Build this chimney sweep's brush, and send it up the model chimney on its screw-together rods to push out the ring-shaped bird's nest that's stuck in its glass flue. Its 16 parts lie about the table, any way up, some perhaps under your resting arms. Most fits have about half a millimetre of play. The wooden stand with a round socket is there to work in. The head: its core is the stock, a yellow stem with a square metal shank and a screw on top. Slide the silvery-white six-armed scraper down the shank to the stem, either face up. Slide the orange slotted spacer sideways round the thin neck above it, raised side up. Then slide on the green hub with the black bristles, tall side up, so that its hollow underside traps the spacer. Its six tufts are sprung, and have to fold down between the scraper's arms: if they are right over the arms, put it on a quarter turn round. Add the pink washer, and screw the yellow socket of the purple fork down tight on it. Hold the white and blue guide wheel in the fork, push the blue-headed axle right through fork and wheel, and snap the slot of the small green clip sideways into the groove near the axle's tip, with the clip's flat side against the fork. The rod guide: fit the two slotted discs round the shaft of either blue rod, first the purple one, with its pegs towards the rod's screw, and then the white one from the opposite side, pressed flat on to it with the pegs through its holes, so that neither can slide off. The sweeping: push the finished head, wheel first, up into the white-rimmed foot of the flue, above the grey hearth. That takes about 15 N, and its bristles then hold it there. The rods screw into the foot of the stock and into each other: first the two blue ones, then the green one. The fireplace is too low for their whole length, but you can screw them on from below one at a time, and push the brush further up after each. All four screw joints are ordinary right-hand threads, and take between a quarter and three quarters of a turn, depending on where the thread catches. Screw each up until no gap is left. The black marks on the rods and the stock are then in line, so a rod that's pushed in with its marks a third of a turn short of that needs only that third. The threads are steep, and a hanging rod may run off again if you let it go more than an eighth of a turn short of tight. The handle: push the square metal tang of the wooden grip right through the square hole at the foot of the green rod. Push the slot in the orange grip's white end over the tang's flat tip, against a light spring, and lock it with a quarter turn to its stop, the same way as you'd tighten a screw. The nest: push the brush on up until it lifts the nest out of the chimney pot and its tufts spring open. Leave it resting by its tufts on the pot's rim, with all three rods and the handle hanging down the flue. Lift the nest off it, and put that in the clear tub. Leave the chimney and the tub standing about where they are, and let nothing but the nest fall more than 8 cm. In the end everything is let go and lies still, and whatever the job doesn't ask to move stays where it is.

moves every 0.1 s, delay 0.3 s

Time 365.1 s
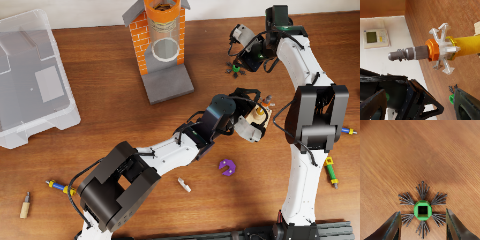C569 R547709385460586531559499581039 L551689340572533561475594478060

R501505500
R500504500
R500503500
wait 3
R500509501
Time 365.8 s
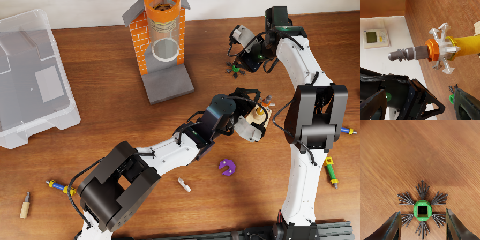C569 R547710385460586530559499581039 L551689340572533561475594478060

R500515501
R500516499
R500516497
R500512499
R499510499
R499510499
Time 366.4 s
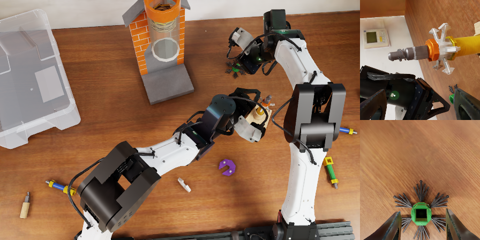C569 R547714385460586531559499581039 L551689340572533561475594478060

R500508499
R500508499
R500508499
R500510499
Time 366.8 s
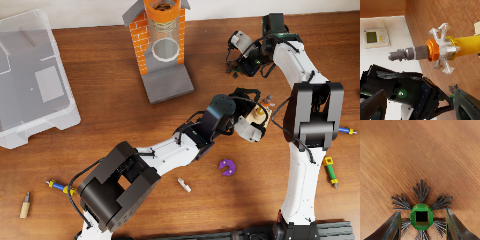C569 R547718385460586530559499581039 L551689340572533561475594478060

R500507499
R500505499
hold
hold
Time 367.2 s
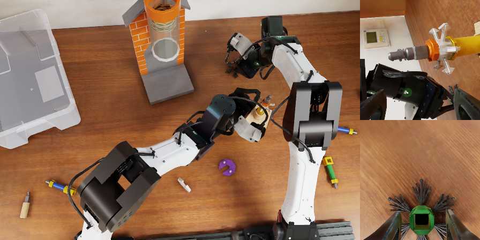C569 R547720385460586531559499581039 L551689340572533561475594478060

hold
R500500500500500500495
R500500500500500500495
R500500500500500500495
R500500500500500500495
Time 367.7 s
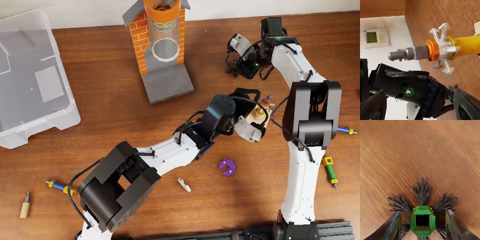C569 R547721385460587530559499581039 L551689340572533561475594478060

R500500500500500500495
R500500500500500500495
R500500500500500500495
R500500500500500500495
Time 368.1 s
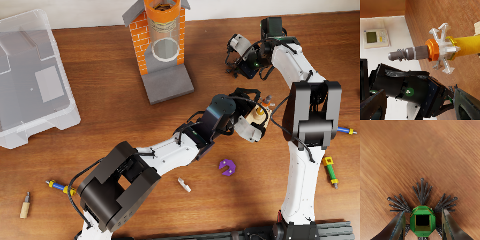C569 R547721385460587530559499581031 L551689340572533561475594478060

R500500499500500500495
R500500499500500500495
R500500499500500500495
R500500499499500500495
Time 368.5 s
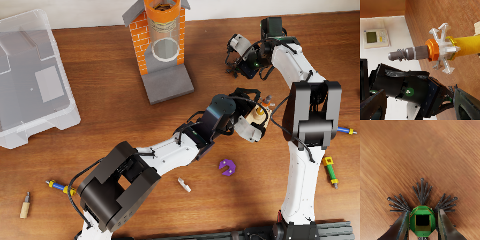C569 R547721385460587530559499581024 L551689340572533561475594478060

R500500499499500500495
R500500499500500500495
R500500499500500500509
hold
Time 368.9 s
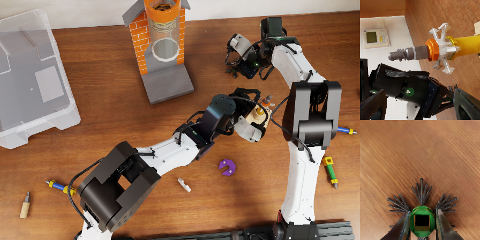C569 R547721385460586531559499581022 L551689340572533561475594478060

hold
hold
hold
hold
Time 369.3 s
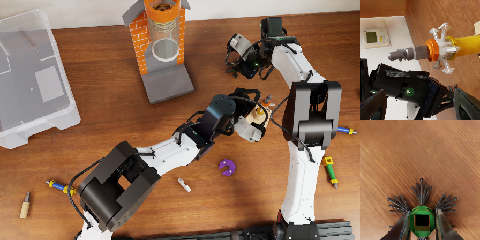C569 R547721385460586531559499580022 L551689340572533561475594478060

R501486498 L497498496502500498500
R501473497 L495496492504500495500
R504459492500499499500 L490496487505500494500
R508447491 L486498484505500494500
R511434495507498500500 L486492482506500493500
R509437502510498500500 L490488486504500495500
R511438498510497500500 L491485486504500495500
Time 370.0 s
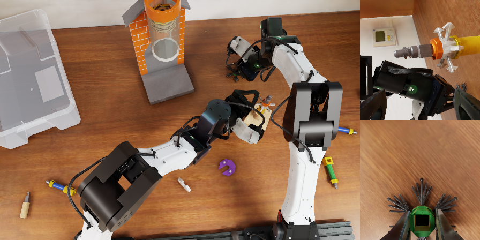C569 R547720380460589524559505580022 L550689338573526563480597484060

R515441490509497500500 L491479486505500493500
R519439484508497500500 L489480484505500493500
R516446488508498501500 L492485486503500495500
R514449486509497501500 L493486487503500495500
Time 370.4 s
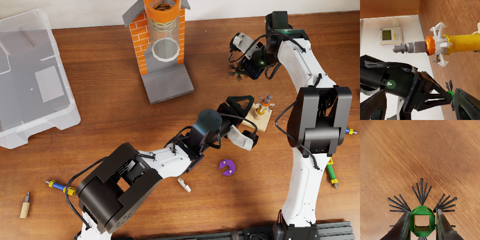C569 R548710376461589523558505581022 L547689335574519564485598488060

R513452479507496501500 L493486488503500495500
R513450473505496502500 L492485487503500495500
R511453483507497502500 L494486489502500496500
R510453481508497502500 L496487491502500496500
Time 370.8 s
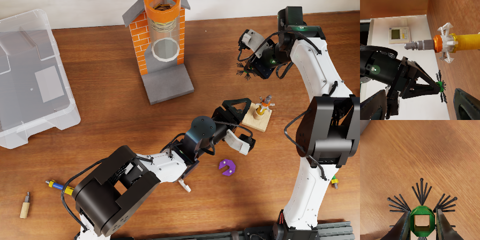C569 R552699370461589524557503582022 L545687333575513565490599492060

R509455474507496502500 L498488493501500497500
R510454468506496502500 L498489494
R509457479508496502500 L498490494
R508458478508496502500 L498490494
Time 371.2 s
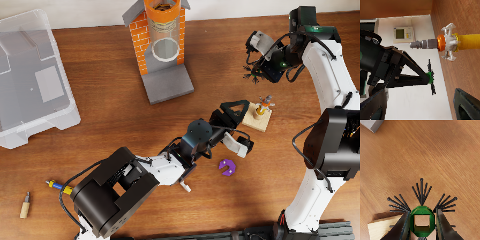C569 R555691362461589523556503583022 L544686331575510565492600494060

R507462473506496502500 L498490494
R507463469506497502500 L498490494
R505464477508497502500 L498492495
R504470479507497503500 L499496497
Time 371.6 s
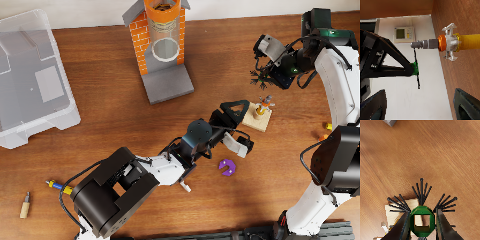C569 R558683353460589522554503584022 L544685331575510565492600494060

R503477480506497503500 L499500498
R503481481505497502500 L499501498
R503481484506497502500
R502480487506498502500
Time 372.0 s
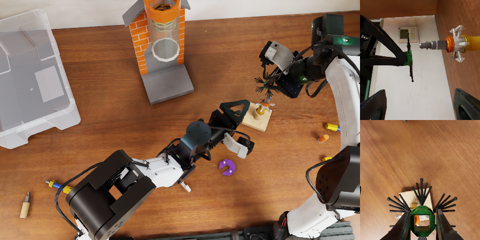C569 R559678345460589523553502585022 L543683330575508565494600495060

R502484491506498502500
R502488495505499502500
R502491497505499502500
R502491499506499502500
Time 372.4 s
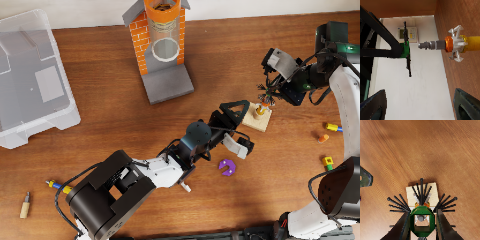C569 R560677340459589522552502586022 L543683330575508565494600495060

R502489500507499502500
R502485501507499502500
R502482502507499502500
R502481502507499502500
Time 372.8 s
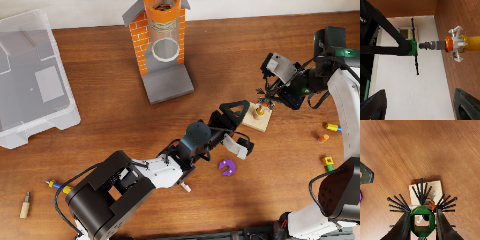C569 R560680339459589520551504586022 L543683329575508565494600495060

R502481502507499502500
R502481502507499502500
R502481502507499502500
R501483502506499502500
R500487502505499501500
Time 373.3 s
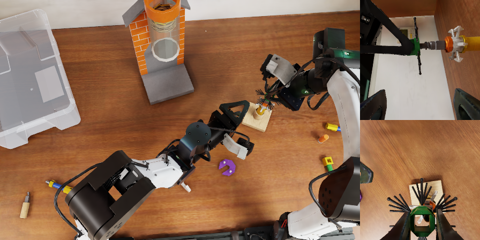C569 R560681339459589521551504586022 L543683329575508565494600495060

R500492503503499500500
R500494503
R500494503
R501494503
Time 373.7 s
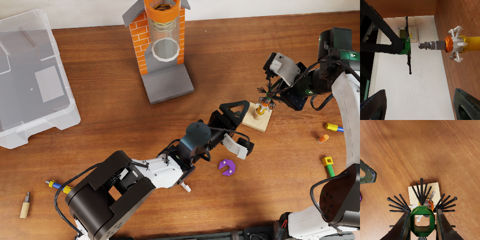C569 R560678338457587524551501586022 L543683329575508565494600495060

R501494503
R500494503
R501494503
R501494503
R501494503
R501494503
R500494503
R500496502
R500498501
hold
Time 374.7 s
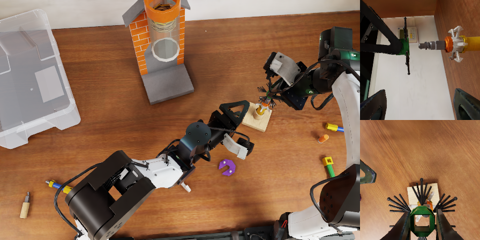C569 R560677339457587525550500587022 L543683329575508565494600495060

hold
R500502501
R501506501500501500500
R501506501
R501509500
R501513498
R501515497
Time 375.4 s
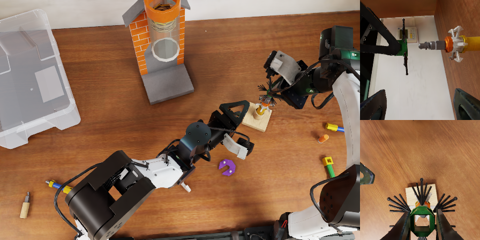C569 R560676340457587526550499587022 L543683329575508565494600495060

R501517496497502501500
R501517496497502501500
R501515495497502501500
R500512495497502501500
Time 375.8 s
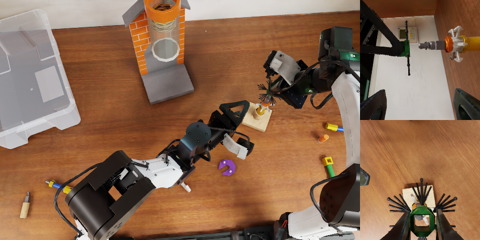C569 R560677341458586527550497586022 L543683329575508565494600495060

R500509496497501501500
R500508496497501501500
R500508496
R500508496497502501500
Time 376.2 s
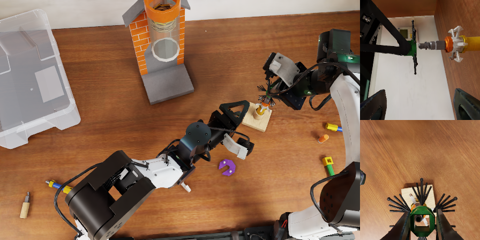C569 R560680341458586527550497586022 L543683329575508565494600495060

R500508496497502501500
R500508496497501501500
R500508496
R500508496
R500508496497502501500
R500508496497502501500
R500508496
R500507496
R500507497
R500506497
R500506497
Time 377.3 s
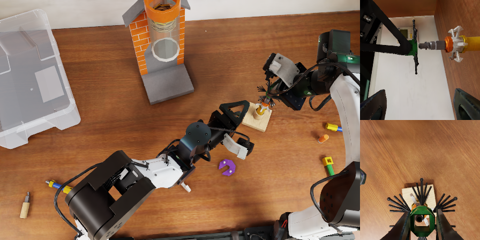C569 R560680340457586527550498586022 L543683329575508565494600495060

R500506497
R500506497
R500506497
R500505498
R500503499
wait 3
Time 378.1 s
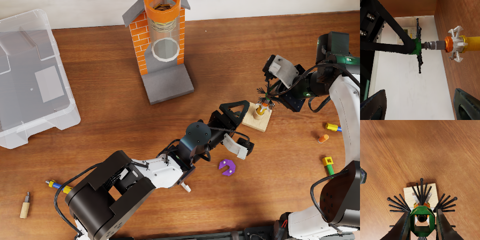C569 R560681340457587526551500586022 L543683329575508565494600495060

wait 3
R500502500
R500504500
R500506499
R500506499
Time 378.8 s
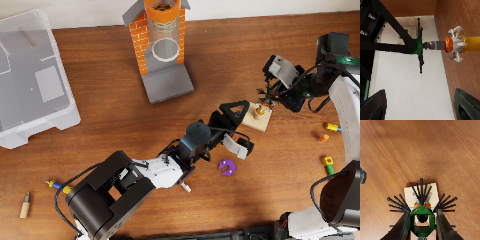C569 R560682340457587526552500586022 L543683329575508565494600495060

R500506499
R500506500
R500503500
hold
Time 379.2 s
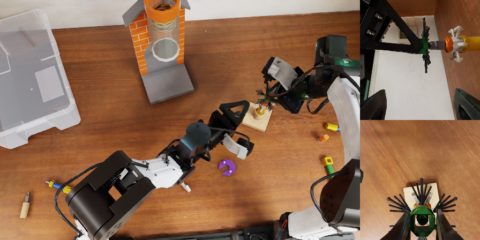C569 R560684340457587526552500586022 L543683329575508565494600495060

hold
hold
R500502500
R500504500500499500500
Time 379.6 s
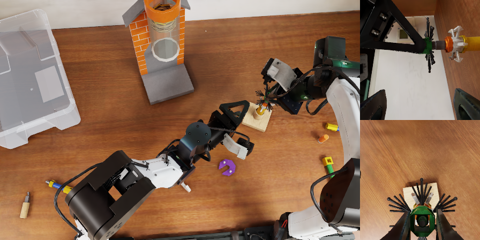C569 R560685340457587526552500586022 L543683329575508565494600495060

R500506500
R500507500
R500508500
R500508500
R500506500
R500504500
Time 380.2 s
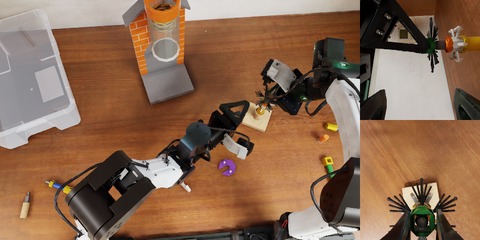C569 R561686340457587526552500585022 L543683329575508565494600495060

R500503500
R500503500
R500503500
R500503500
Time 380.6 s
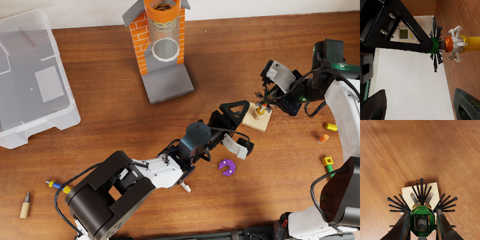C569 R561687340457586526552500585022 L543683329575508565494600495060

R500503500
R500503500
R500503500
R500503500
R500503500
R500503500
R500502500
R500502500
hold
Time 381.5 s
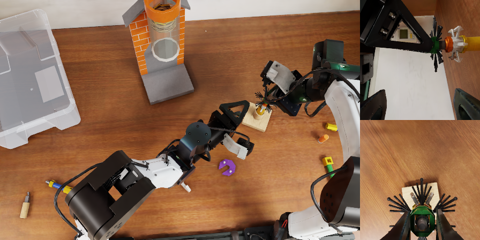C569 R561687340457586526551499586022 L543683329575508565494600495060

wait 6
R500502500
R500504500
R500506500
R500507500
R500507500
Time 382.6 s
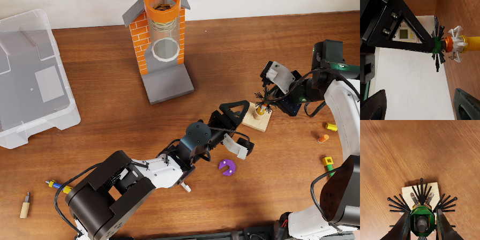C569 R561688340457587526551500586022 L543683329575508565494600495060

R499507500
R500504500
hold
hold
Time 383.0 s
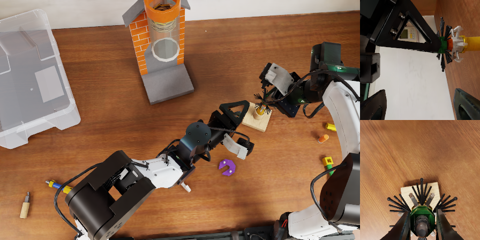C569 R561690340457587526551500586022 L543683329575508565494600495060

hold
R500501500500500499532
R500502500500500499532
R500501499500500499515
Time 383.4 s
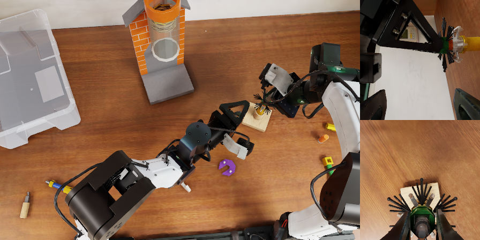C569 R561691340457586526551500586022 L543683329575508565494600495060

hold
hold
hold
hold
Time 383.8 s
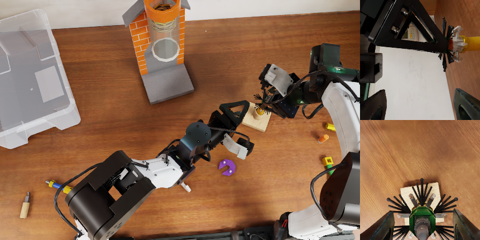C569 R561691340457586526551500586053 L543683329575508565494600495060

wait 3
R502488499 L501507503497499503495
R504476498 L501514505494497507495
R506461499 L500518508492495510495
R508448505505500499500 L501513511493494510495
R509451507506500499500 L503500512497494506495
R507455506507500499500 L501499512496493508495
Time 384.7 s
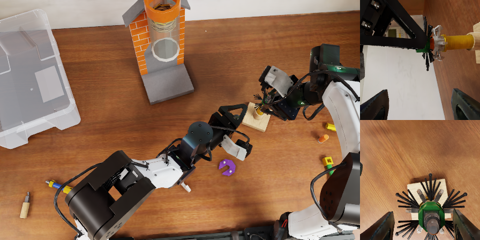C569 R560690337457587521551504586053 L542690329573519565486598487056

R505457504506500499500 L499506511494493512495
R503461503505500499500 L496507510493492514500
R503465504505500499500 L494504510494492514500
R503476503504500500500 L491501507495492514500
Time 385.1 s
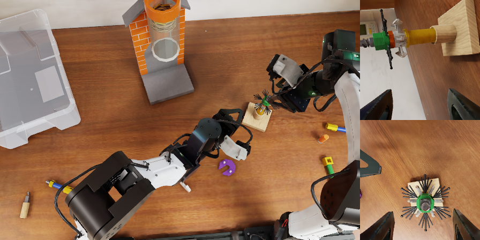C569 R562678338457587523551503586053 L541699330565539565471592474049

R502484503503500500500 L489499506496492514500
R502489503 L487497504496493515500
R502490503 L486496504496493516500
R502491503 L484492502497494516500
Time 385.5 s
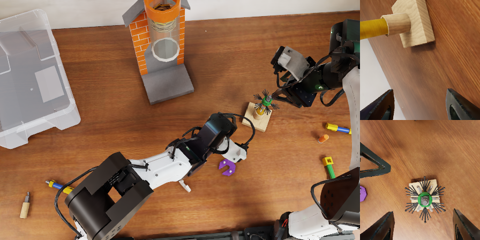C569 R562670338457587524551501586053 L535708328549562562453578459047

R502491503 L483490501498494516500
R502491503 L481487499498495517500
R502491503 L480485499498496517500
R502492503 L478481498498496517500
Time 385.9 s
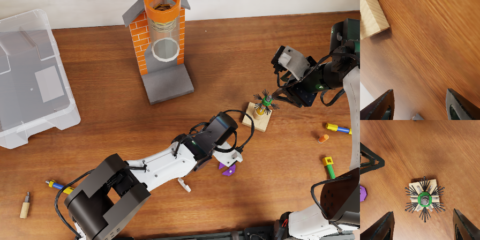C569 R562670338457587524551501586053 L527713325528578555439559447047

R502492503 L477479497499497517500
R502494502 L477476496499498518500
R502494502 L476474496499498518500
R501494502 L477473497500499517500
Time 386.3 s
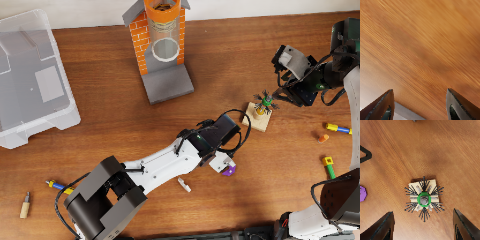C569 R562669338457587525551501586053 L516714319505588547428536440047

R501494502 L480474498501499515500
R501495502 L488478501502500510500
R501495502 L492487503503500507500
R501495502 L494495503503500506500
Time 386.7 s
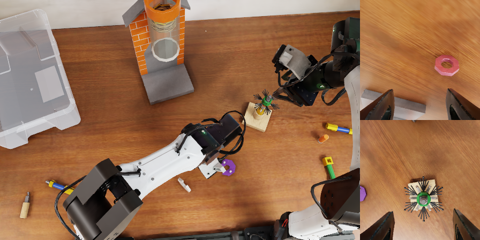C569 R563669338457587525551501586053 L504708313480590539422510438047

R501495502 L493499502502500506500
R501496501 L495501501501500506500
L496505502500500504500
L499509502
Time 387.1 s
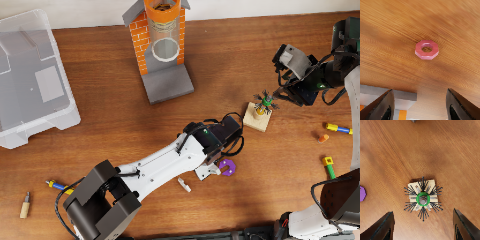C569 R563668338458587525551500586053 L501707312474588540422505438047

L499512501
L498515501499500503500
L497518500499500504500
L497518500499500504500
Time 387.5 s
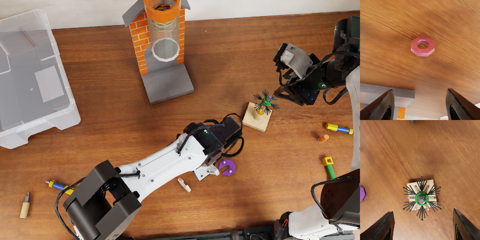C569 R563668338458587526551500586053 L501706312472587540422504438047

L497516500498500504500
L497515499498500504500
L497514499498500504500
L497514499498500504500
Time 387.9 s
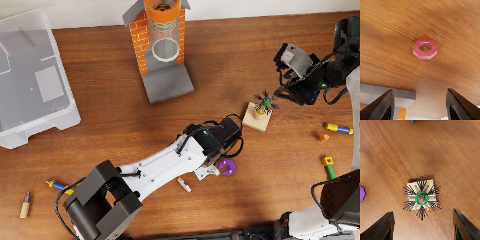C569 R563668338458587526551500586053 L501708313473587541422505438047

L497514500498500504500
L497514500498500504500
L497514500498500504500
L497514500498500504500
L497514500498500504500
L497511499498500504500
L498506500
L499502500
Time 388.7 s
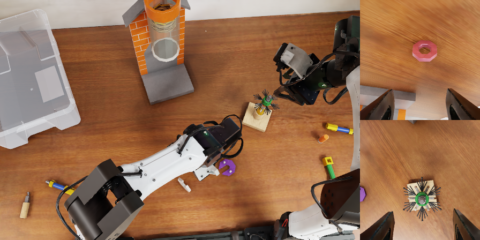C569 R563668338457587526551500586053 L501709313472587541422504438047

hold
hold
L499509499
L499516499
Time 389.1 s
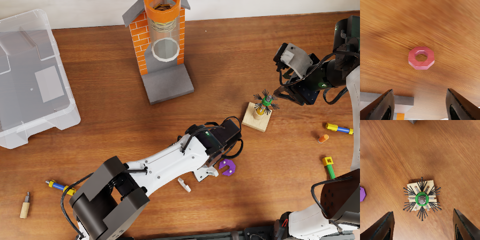C569 R563668338457587526551500586053 L500711313470587540422501438047

L499516498
L498515498
L500513499
L500512499
L499512498
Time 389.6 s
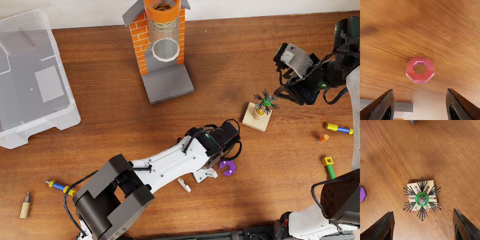C569 R563668338457587526551500586053 L500715312470587539422501438047

L499509498
L500508499
L500509499
L500510500
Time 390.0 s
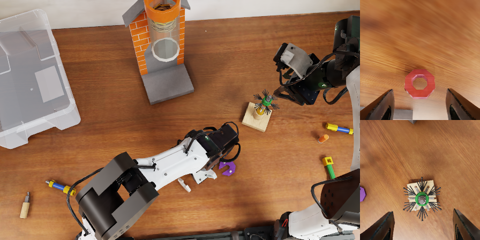C569 R563668338457587526551500586053 L500719312470587539422501438047

L500508499
L500505499
hold
hold
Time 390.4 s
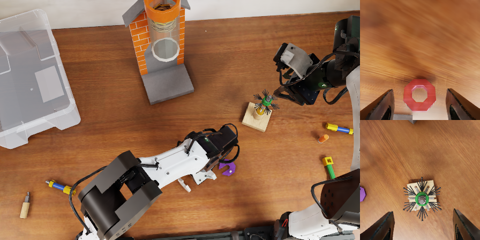C569 R563668338457587526551500586053 L500721312470587539422501438047

hold
L500501499501501500495
L500500499501501500495
L500499499500501501495
L501498501500501500495
L502498501500500500495
